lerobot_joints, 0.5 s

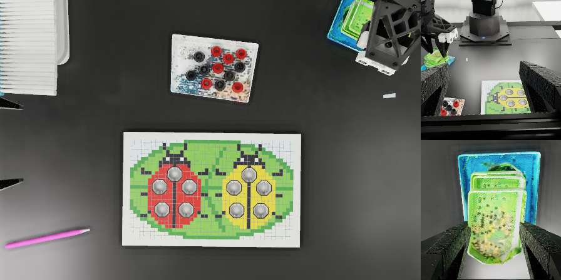R joints -34 -2 41 -2 53 -9, 156 -235 51, 0 -1 -100, 91 -41 0, 45. L joints 0 -54 70 0 -14 0, -1 175 278, -1 -100 -4, -100 1 1, 59. Camera -4 -2 730, 1 -1 -100, -1 -100 1
{"right_j1.pos": -33.7, "right_j2.pos": -2.4, "right_j3.pos": 40.9, "right_j4.pos": -1.7, "right_j5.pos": 52.9, "right_j6.pos": -8.8, "right_grip.pos": 77, "left_j1.pos": 0.1, "left_j2.pos": -53.9, "left_j3.pos": 70.1, "left_j4.pos": 0.1, "left_j5.pos": -13.7, "left_j6.pos": -0.4, "left_grip.pos": 100}

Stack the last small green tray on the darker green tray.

{"right_j1.pos": -34.6, "right_j2.pos": -1.1, "right_j3.pos": 40.3, "right_j4.pos": -1.7, "right_j5.pos": 52.1, "right_j6.pos": -9.6, "right_grip.pos": 59, "left_j1.pos": -5.7, "left_j2.pos": -55.9, "left_j3.pos": 69.7, "left_j4.pos": -2.0, "left_j5.pos": -4.3, "left_j6.pos": -6.4, "left_grip.pos": 100}
